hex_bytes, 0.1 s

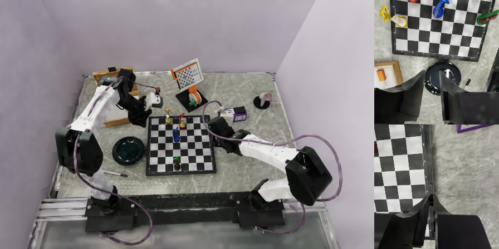R 155 870 450, -4 75 66, 100 8 -2, 7. L -163 772 480, 54 84 2, 15 -8 -99, 25. Camera 953, 2 86 52, 100 -2 0

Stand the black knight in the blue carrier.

8017A380C8B481376FFFF8048027FE800800800B4C
